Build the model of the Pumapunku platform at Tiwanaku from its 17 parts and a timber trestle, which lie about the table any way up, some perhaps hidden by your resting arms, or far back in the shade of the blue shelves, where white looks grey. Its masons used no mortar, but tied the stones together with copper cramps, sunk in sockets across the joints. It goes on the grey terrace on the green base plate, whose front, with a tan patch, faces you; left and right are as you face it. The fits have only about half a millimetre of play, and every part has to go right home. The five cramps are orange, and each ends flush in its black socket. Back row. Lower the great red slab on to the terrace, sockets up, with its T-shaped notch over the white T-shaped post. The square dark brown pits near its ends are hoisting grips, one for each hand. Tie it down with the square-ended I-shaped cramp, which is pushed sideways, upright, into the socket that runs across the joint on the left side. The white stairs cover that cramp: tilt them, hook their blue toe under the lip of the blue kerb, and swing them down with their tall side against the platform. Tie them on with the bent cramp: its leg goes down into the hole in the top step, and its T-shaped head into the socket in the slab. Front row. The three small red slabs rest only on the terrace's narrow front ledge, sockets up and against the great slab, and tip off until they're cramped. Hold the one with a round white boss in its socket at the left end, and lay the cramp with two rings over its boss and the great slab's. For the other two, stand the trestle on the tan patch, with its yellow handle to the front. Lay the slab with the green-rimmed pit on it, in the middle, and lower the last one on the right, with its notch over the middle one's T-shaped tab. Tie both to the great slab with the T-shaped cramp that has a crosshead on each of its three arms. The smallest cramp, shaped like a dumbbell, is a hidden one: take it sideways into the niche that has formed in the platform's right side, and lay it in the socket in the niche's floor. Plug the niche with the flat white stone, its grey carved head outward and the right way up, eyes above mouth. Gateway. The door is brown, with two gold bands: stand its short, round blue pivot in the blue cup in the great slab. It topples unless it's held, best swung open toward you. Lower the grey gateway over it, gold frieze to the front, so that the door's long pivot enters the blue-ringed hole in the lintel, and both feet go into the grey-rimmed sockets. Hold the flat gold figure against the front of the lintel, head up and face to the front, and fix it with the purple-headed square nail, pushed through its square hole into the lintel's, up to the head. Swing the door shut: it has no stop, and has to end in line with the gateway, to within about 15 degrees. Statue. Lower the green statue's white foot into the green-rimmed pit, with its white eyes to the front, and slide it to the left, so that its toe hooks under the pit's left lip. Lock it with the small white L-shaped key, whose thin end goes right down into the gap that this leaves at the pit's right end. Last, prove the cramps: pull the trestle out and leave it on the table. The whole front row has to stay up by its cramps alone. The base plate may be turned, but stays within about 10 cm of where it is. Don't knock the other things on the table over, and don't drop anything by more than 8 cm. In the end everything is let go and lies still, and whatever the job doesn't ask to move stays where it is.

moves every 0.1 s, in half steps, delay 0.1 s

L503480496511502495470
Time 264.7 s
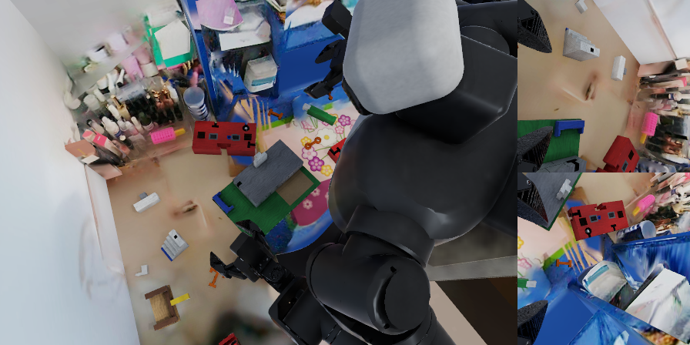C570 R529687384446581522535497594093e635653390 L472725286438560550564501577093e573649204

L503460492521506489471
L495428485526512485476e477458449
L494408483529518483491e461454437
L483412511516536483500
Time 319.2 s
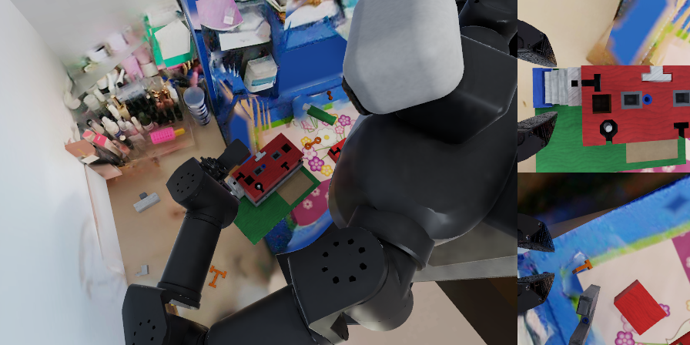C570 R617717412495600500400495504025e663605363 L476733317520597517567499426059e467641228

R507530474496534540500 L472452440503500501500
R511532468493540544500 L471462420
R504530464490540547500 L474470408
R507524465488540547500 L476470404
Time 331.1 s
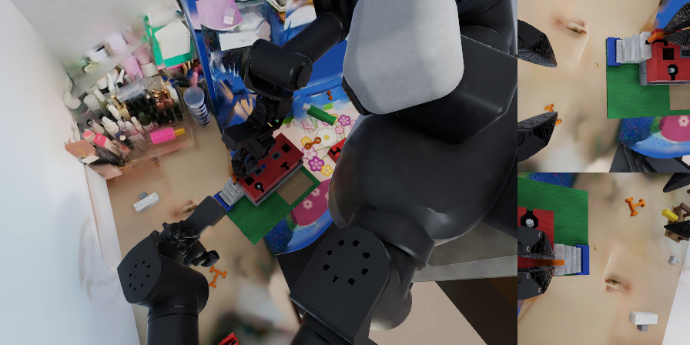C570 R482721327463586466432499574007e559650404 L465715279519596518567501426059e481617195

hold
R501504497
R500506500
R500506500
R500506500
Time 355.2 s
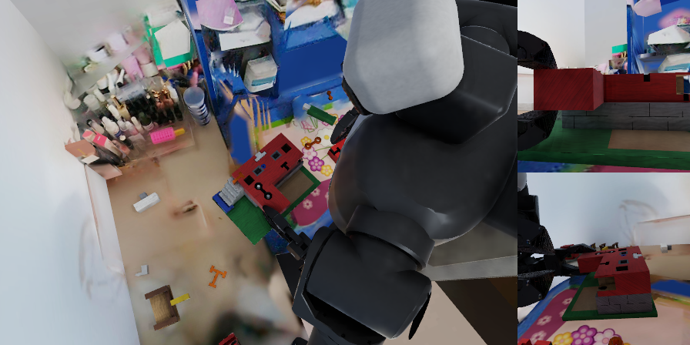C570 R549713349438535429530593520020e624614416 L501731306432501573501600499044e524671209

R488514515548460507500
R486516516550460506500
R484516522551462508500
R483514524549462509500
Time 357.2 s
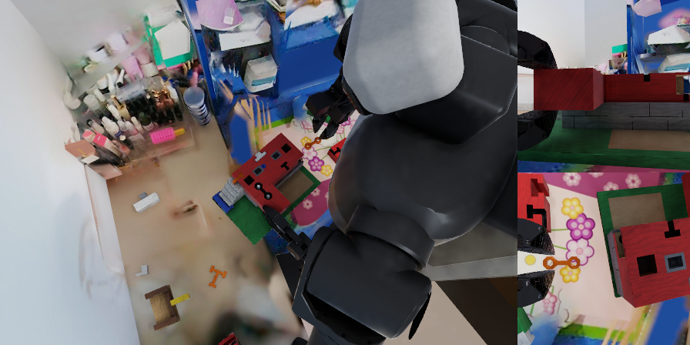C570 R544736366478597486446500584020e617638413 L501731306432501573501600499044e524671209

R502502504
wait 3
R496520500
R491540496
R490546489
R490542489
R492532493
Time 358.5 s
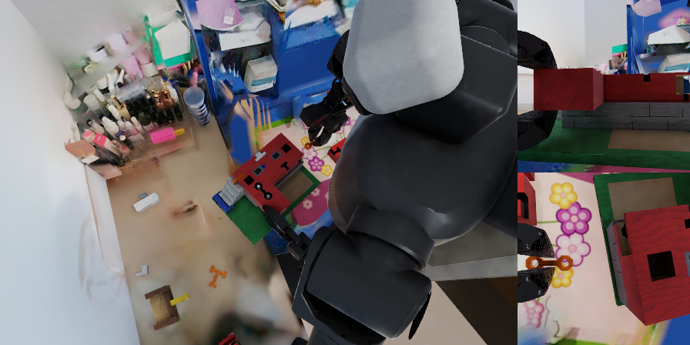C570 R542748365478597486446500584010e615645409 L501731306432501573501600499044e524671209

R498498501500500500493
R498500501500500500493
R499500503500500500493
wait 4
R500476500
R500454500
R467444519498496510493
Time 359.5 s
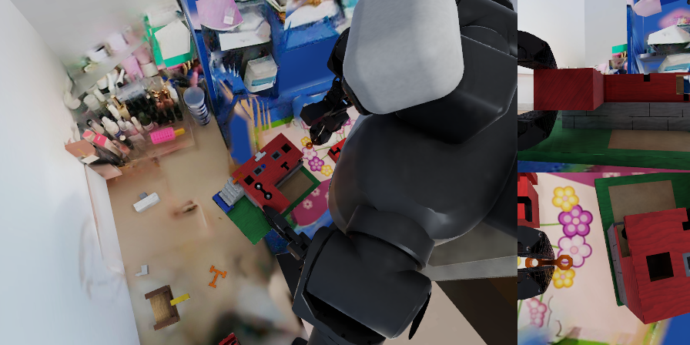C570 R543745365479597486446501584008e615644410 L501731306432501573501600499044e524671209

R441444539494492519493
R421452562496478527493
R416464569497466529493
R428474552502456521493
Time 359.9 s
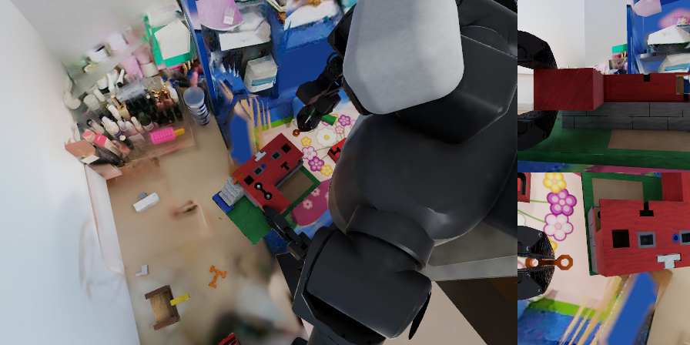C570 R528734372466591477436495577008e616635415 L501731306432501573501600499044e524671209

R431476532506448517493
R414478490502456513493
R401482467502466508493
R394476437497474508493
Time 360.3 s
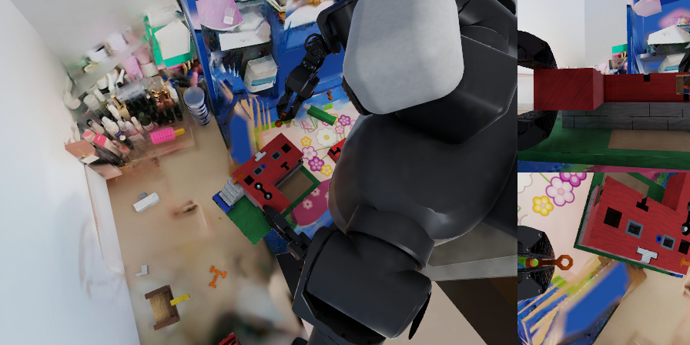C570 R513729376466588468415486551008e610636416 L501731306432501573501600499044e524671209

R398474431495482507493
R408470419493482504493
R415468415494480501493
R424462406495476498493
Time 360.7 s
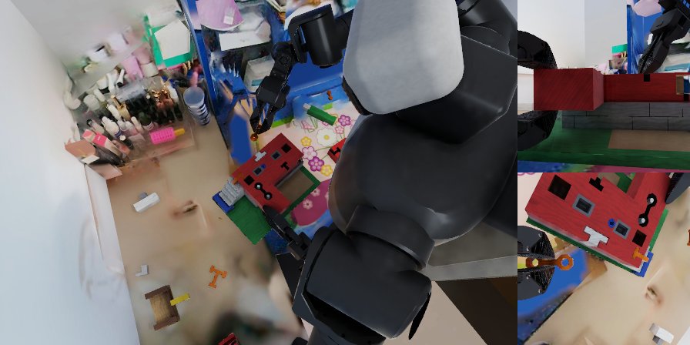C570 R494724361469586459409486538008e592649412 L501731306432501573501600499044e524671209

R435460403496472496493
R458458398502460495493
R476462398507450492493
R505474412513444494493
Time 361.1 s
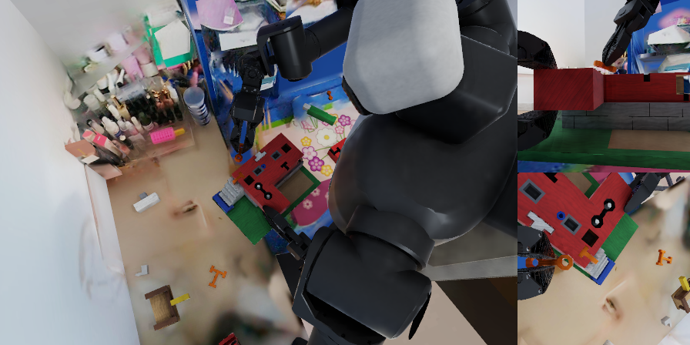C570 R484717341485587453401491514008e570652407 L501731306432501573501600499044e524671209

R526486431516442496493
R544496435518442500493
R546498432519442506493
R553500437518440504493
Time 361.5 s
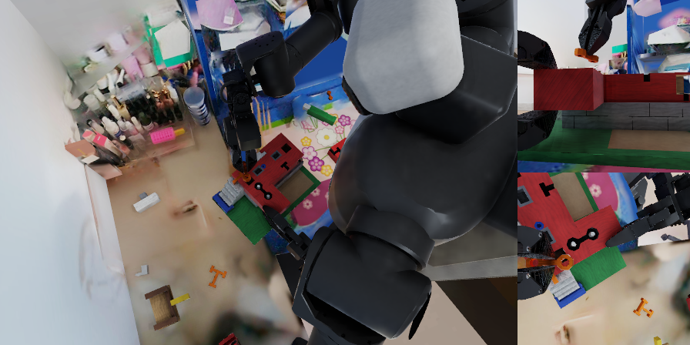C570 R490714326505592462404493472008e554647403 L501731306432501573501600499044e524671209

R555498445517438503493
R543514469516452501493
R534530487518464500493
R519540497511480499493
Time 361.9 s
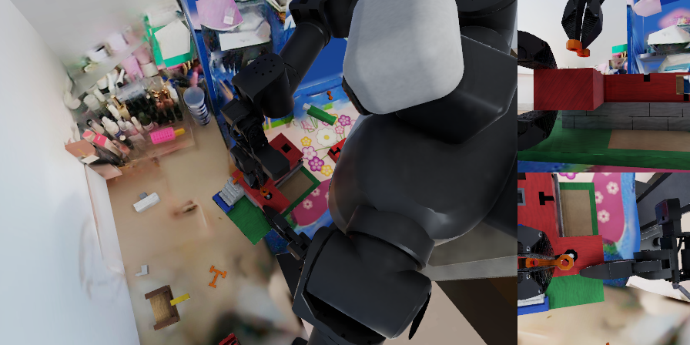C570 R499716317515596477423498437008e544644398 L501731306432501573501600499044e524671209

R506540495502494499493
R500526500
R504508496
R502500495
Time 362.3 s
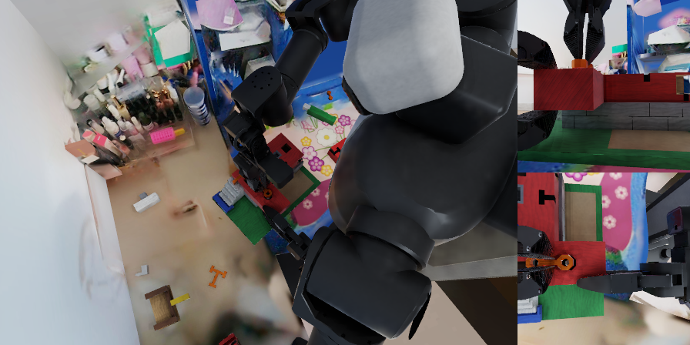C570 R501722318517597482426500433008e543645396 L501731306432501573501600499044e524671209

R502500495
R502500495
R502500495
R503500496
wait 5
R500502500
hold
hold
hold
R500502500501500502493
hold
R503502501
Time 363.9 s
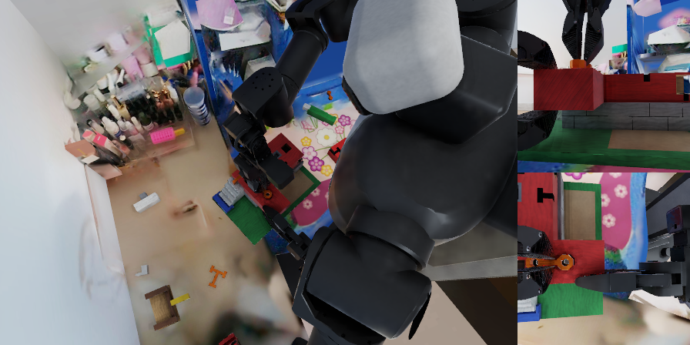C570 R501722317516597481426499433008e543645396 L501731306432501573501600499044e524671209

hold
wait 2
R500502500503500501493
hold
hold
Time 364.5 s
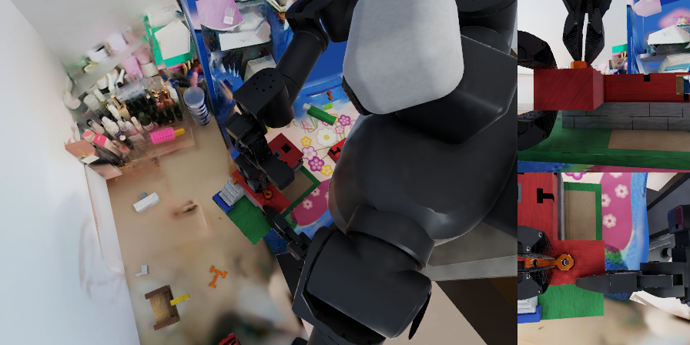C570 R501722317516597482426500433008e543645396 L501731306432501573501600499044e524671209

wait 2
R500504500
R500508500
R500508500
R498506501
R498506501
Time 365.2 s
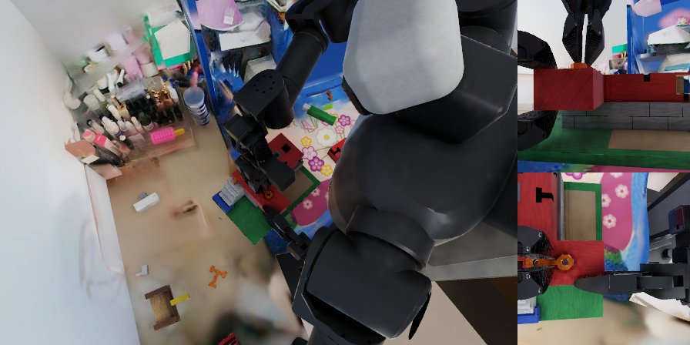C570 R501723317516597482426500432008e543645396 L501731306432501573501600499044e524671209

R500506500
R500504500
R500504500
R499506498
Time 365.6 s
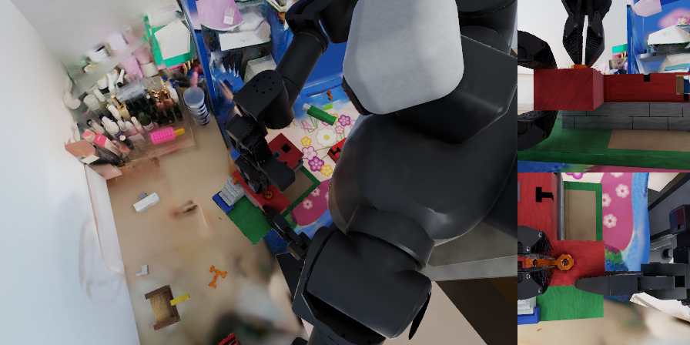C570 R501724317516597482426500432008e543646395 L501731306432501573501600499044e524671209

R499508498
R500508500
R500510500
R500508500
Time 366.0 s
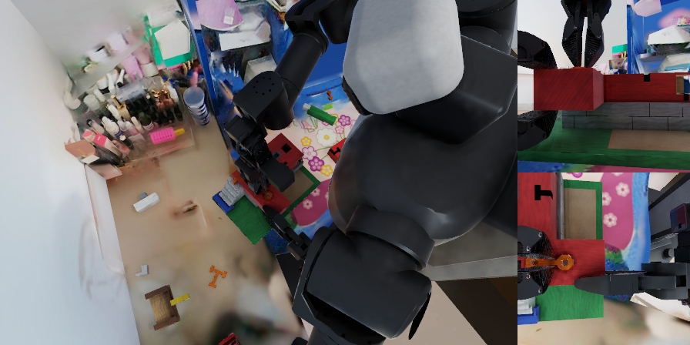C570 R501725317516597482426500432008e543646395 L501731306432501573501600499044e524671209

R500506500
R500506500
R500506500
hold
hold
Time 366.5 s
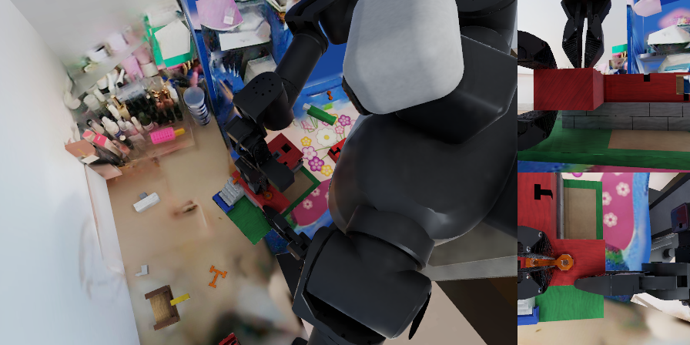C570 R501725317516597482426500433007e543646395 L501731306432501573501600499044e524671209

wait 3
R500500500500500500514
R500500500500500500507
R501500502500500500505
R504500503
hold
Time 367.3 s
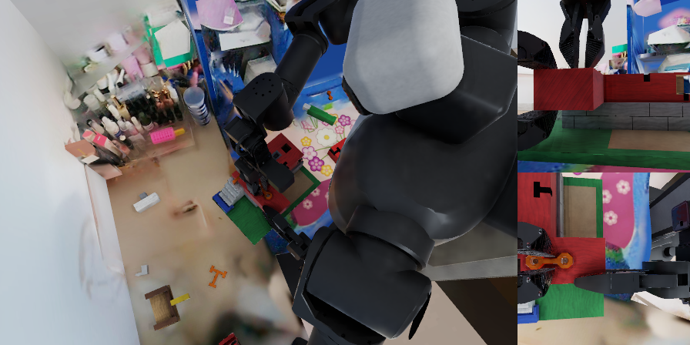C570 R501725317515597482426499433014e543646395 L501731306432501573501600499044e524671209

hold
R503494501
R501488502
R497484499
R494482501
R491488500
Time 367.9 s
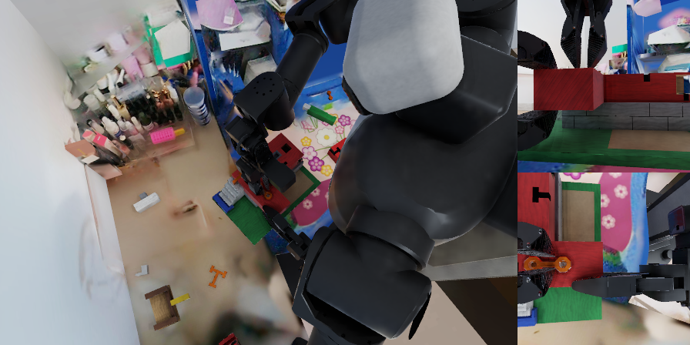C570 R502724317517597483426501432014e543646395 L501731306432501573501600499044e524671209

R491492500
R493494499499500503486
R493494499499500503486
R494494501499500503492
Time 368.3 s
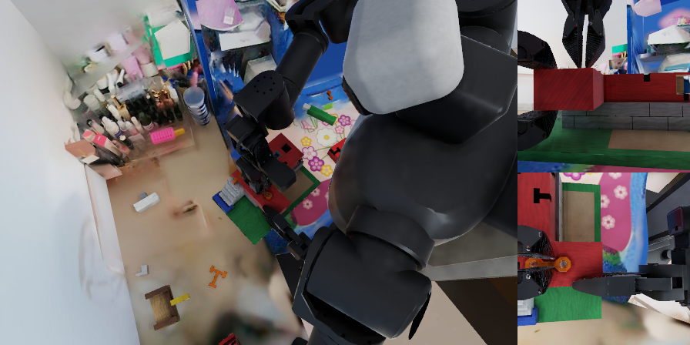C570 R502724317517597483426501432004e543646395 L501731306432501573501600499044e524671209

R494494501
R493496499
R496498500
R497504499
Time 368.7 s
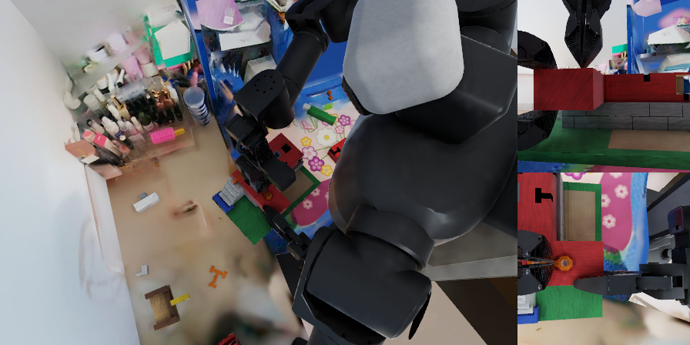C570 R502723317516597482426500432000e543645396 L501731306432501573501600499044e524671209

R499510498
R502512499
R505510497
R505510497
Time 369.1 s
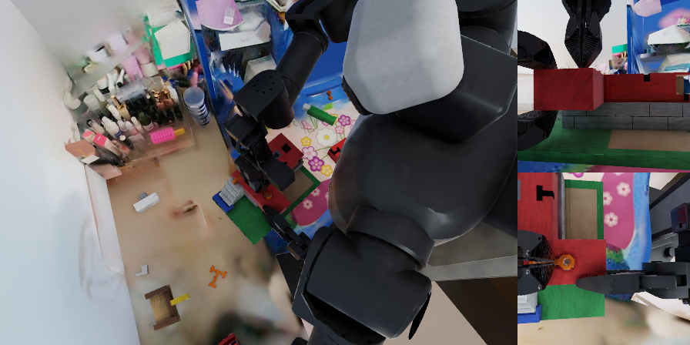C570 R501724317515597482426499433000e543645396 L501731306432501573501600499044e524671209

R505512497
R505510497
R505508497
R505506497
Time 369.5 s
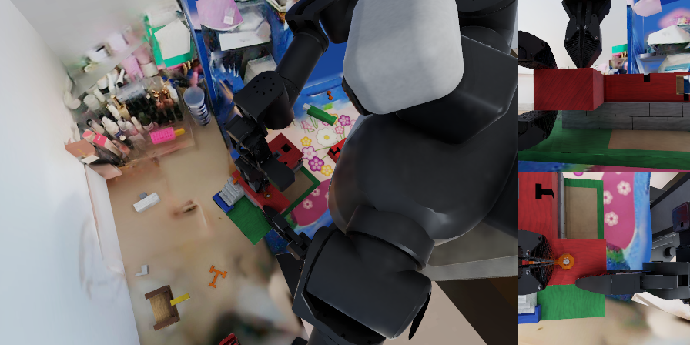C570 R501725317515597482426499433000e543646395 L501731306432501573501600499044e524671209

R505506497
R504504498
R504504498
hold
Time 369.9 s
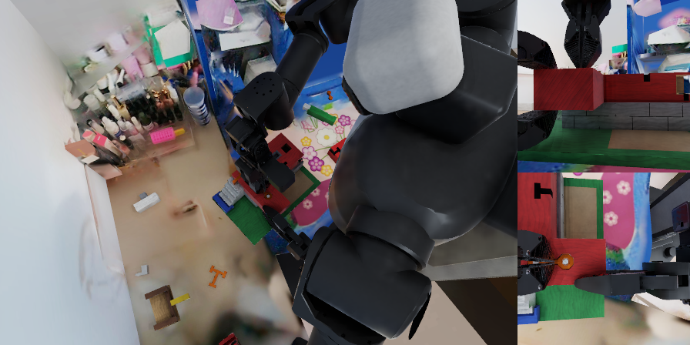C570 R501725317515597482426499433000e543646395 L501731306432501573501600499044e524671209

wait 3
R499490503
R499478503
R494458505
R483444511
R479448513
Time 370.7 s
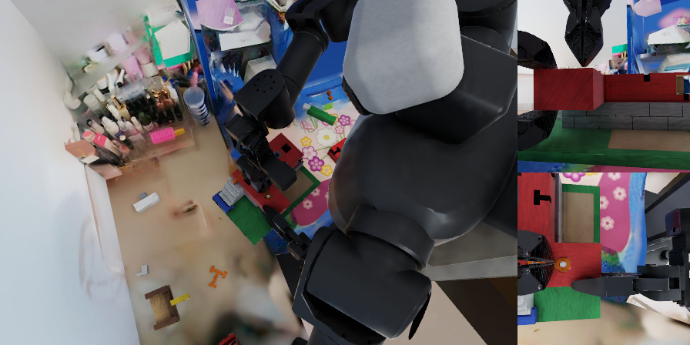C570 R502721317517597482427500432000e543645396 L501731306432501573501600499044e524671209

R483456511
R488474508
R491486504
R493492504
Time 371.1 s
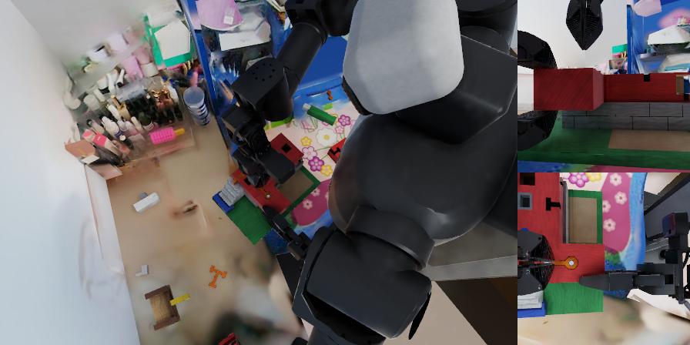C570 R500715318516597482427500432000e542642397 L501731306432501573501600499044e524671209

R493492504
R493494504
R493494504
R495494503
R496496502
hold
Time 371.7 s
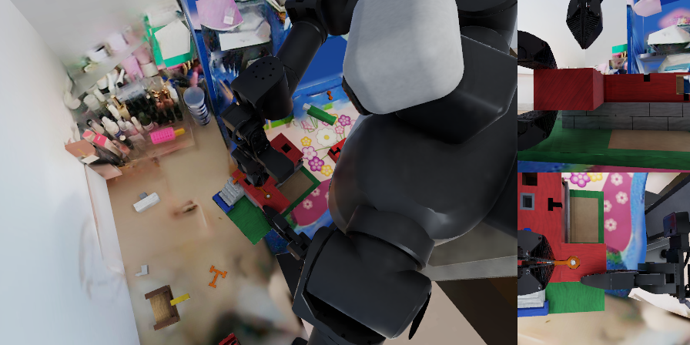C570 R500715319516597482426499432000e542642398 L501731306432501573501600499044e524671209

hold
hold
L500500500500500500514
L500500500500500500506
L500500500500500500505
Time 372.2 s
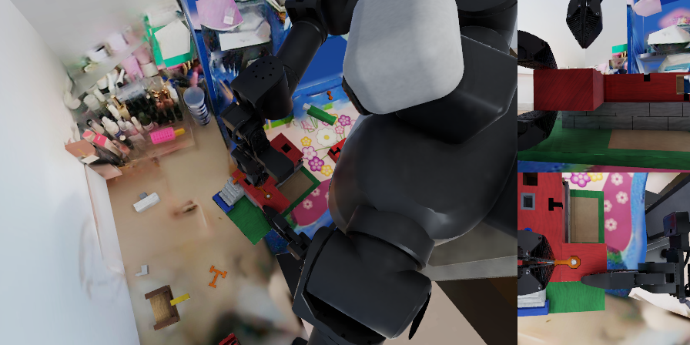C570 R500714319516597482426499432000e542642398 L500731306432501573501600499047e524671209

L504500498
L504500498
hold
L511500490
L518500482
L524502472
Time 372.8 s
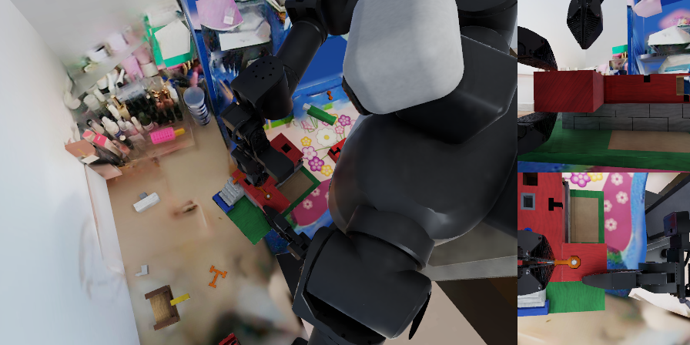C570 R500714319516597482426499432000e542642398 L501731305432501573500600500050e525671209

L528504466
L525504470
L521502476
L509502487
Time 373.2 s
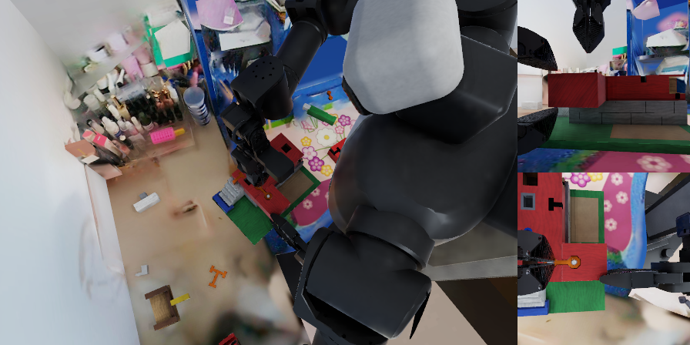C570 R500714319516597482426499432000e542642398 L507731300432501573501600499050e527669207

L502502495
hold
hold
L481502485494502496475
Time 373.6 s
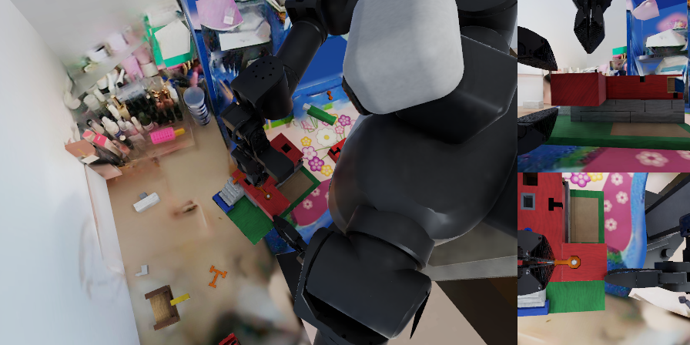C570 R500714319516597482426499432000e542642398 L508732299432501573501600499050e527668206

L463504471487502491475
L440506456475504486481
L417512441464504482482
L397520433454504480481
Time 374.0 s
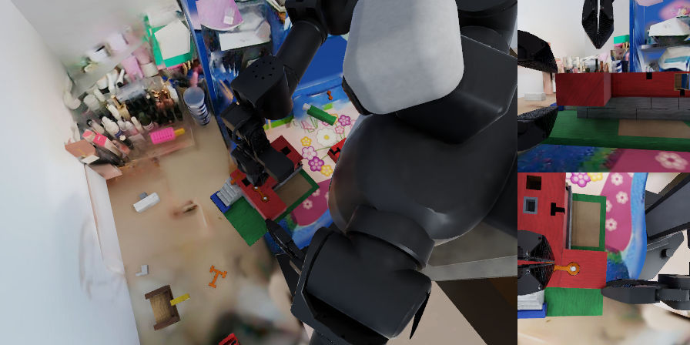C570 R500714319516597482426499432000e542642398 L500733293435517574510599487040e518661199

L406506451458506479489
L406502456460506478500
L403500455460506478500
L500500500500500500500
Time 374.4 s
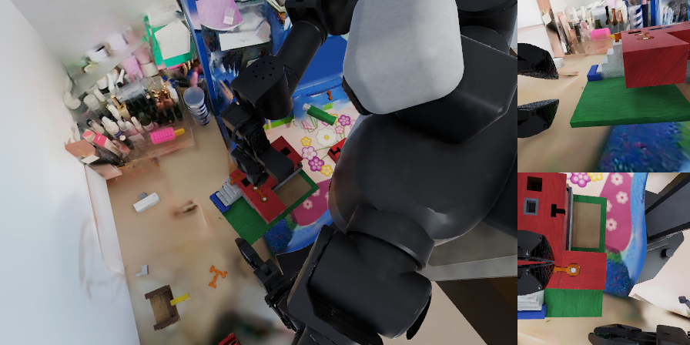C570 R500714319516597482426499432000e542642398 L481738281444552565526585454026e501644192

L500500500500500500500
L516528487487502482500
L471490492
L499496503
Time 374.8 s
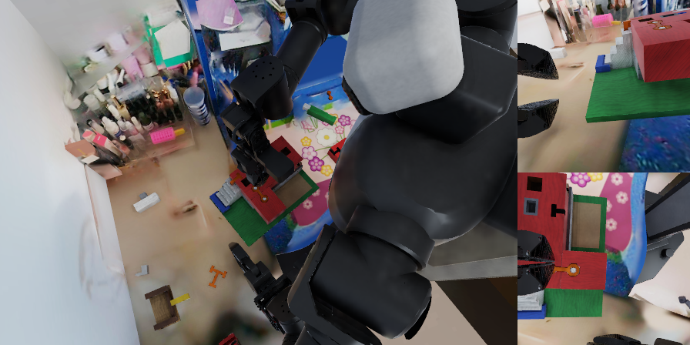C570 R500714319516597482426499432000e542642398 L479739279446556563528582451026e498639191

hold
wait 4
L482498487492502497500
L466496472484504495500
L439486455472504494500
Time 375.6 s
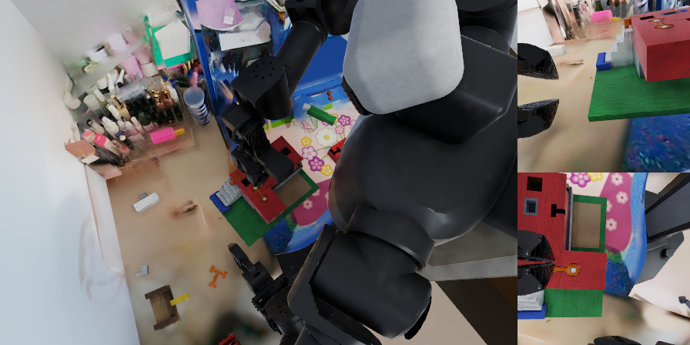C570 R500714319516597482426499432000e542642398 L477739278448560561530579447026e496636190

L426482446463504489500
L415478442459506489500
L414482440455504487500
L417480441453502488500
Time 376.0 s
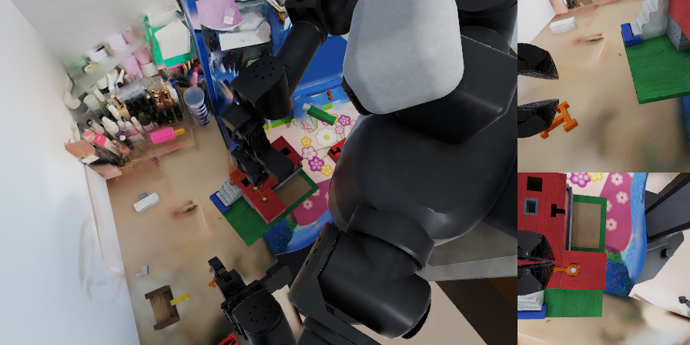C570 R500714319516597482426499432000e542642398 L464738265458581542535557426026e491620188

L420474448453504488500
L430464450455502487500
L430456450456502488500
L438464453458502488500
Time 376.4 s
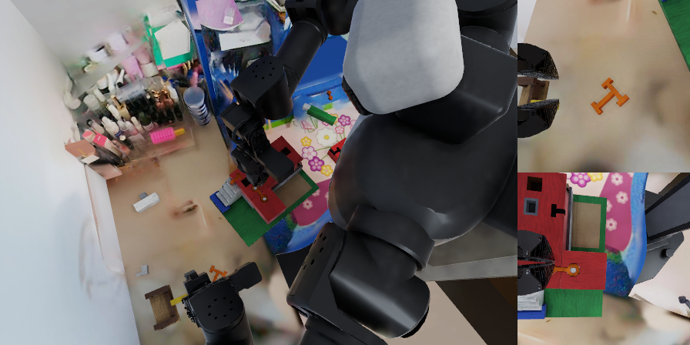C570 R500714319516597482426499432000e542642398 L452733252470595510538522410026e488611189

L442470455462500490500
L459502480482500496500
L472530498
L492526497
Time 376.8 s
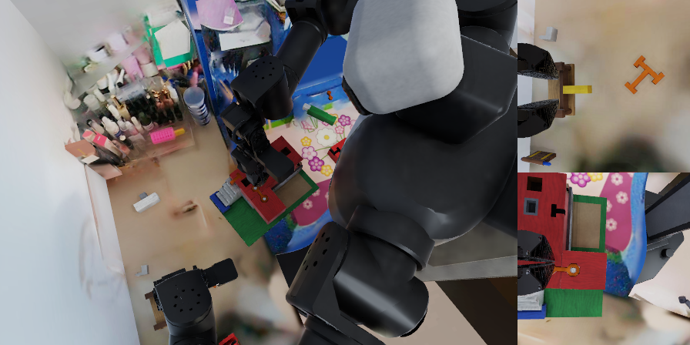C570 R500714319516597482426499432000e542642398 L443731245476597490538500408026e487613190

L501510497
hold
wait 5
L496522497
L493542495498500501500
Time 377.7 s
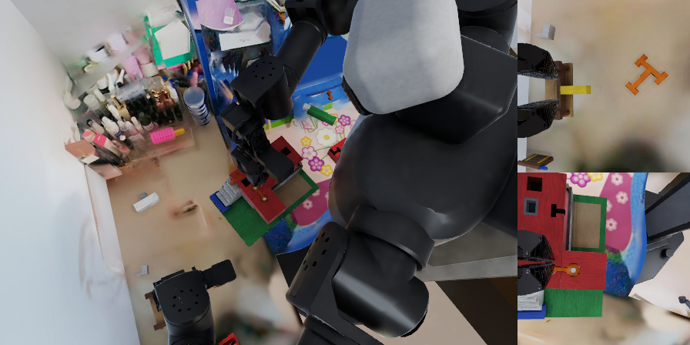C570 R500714319516597482426499432000e542642398 L442734244476597490538500408026e486616191

L494550492
L492548493
L493536495
L494526496
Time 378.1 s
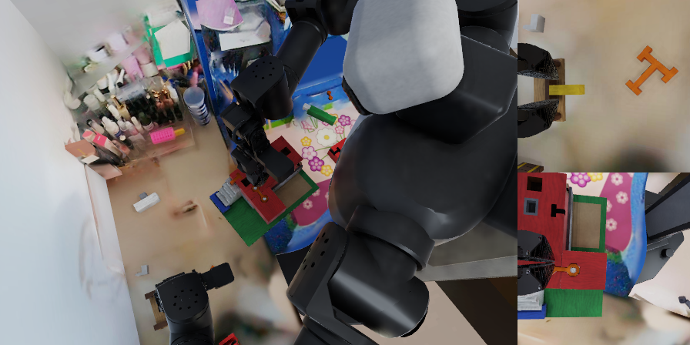C570 R500714319516597482426499432000e542642398 L440743243476597490538500408026e486623192

L497514499499498498474
L499504498499498498474
L498500501500500500484
L498500501500500500487
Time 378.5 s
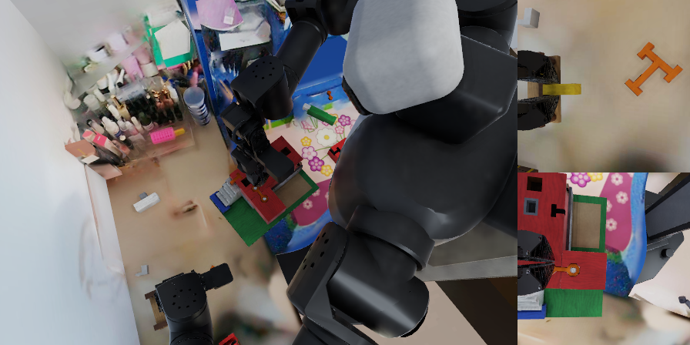C570 R500714319516597482426499432000e542642398 L440745243477597489539499408014e486625193

L500498500500500500486
L500498500500500500486
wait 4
R492492497490506494523 L500478500
R481484494483512488523 L500454500
R469474496473520482518 L505432515506496495490
R467466492461522477507 L519422529513492487490
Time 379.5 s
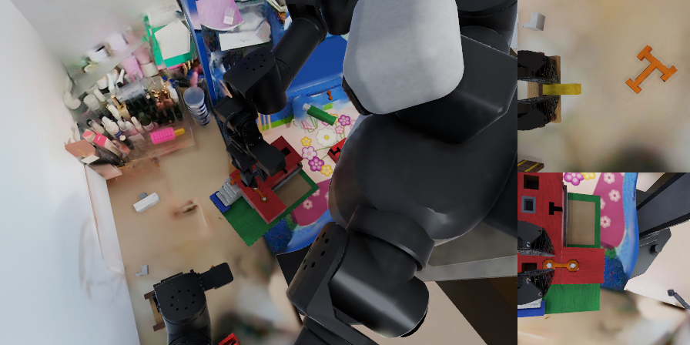C570 R498711318521594472423498436018e543642398 L442740243479597490540499408014e486621192

R471464492457524472500 L539434554522486473490
R481462489454522472500 L554452576531480464490
R493462486453520472500 L558458585535478462490
R497462486453520472500e521524498 L557458577532478461490
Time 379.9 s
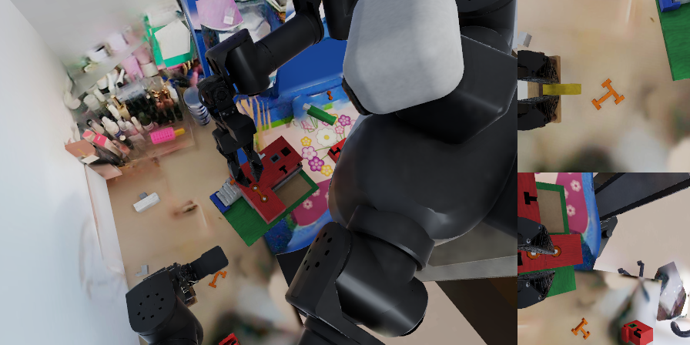C570 R494702315531574441414496449022e546646398 L454728256503600507552505414014e486613190

R504462482453526474500e537528506 L556460575534478461490
R506462481454532476500 L557462577534478461490
R515462481457538477500 L556462571531478460490
R522460482462542479500 L559464573533478459490
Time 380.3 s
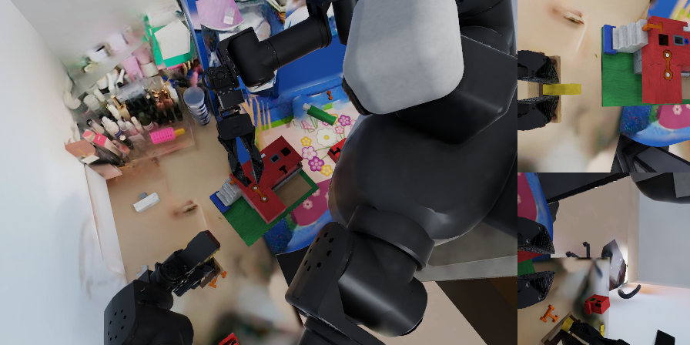C570 R494693311527543414405498469022e555652400 L467719273530589534567506426014e486612190

R530456494462540479500 L562462574532476457490
R537450502459538480500 L569460575533476454490
R533454521455536482500 L570458577534478456490
R531458536453532483500 L571458574533478454490
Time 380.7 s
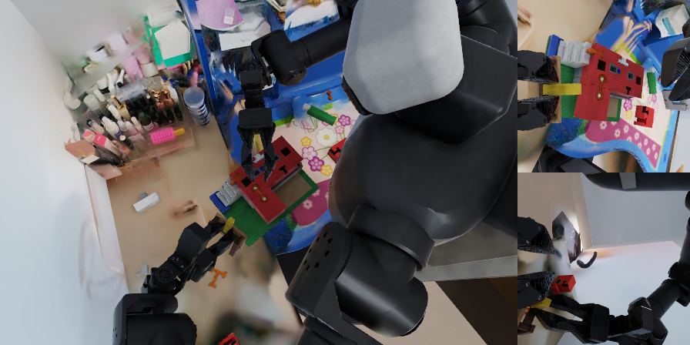C570 R499682310503513401400507498022e576657404 L481709290547564562580500440014e486617191

R527476558452532484500 L572460576533478454490
R528486573451532487500 L572466576532478453490
R533520588458534483500 L574474575533478450490
R539540595464536482500 L571482574531478451490e533602517
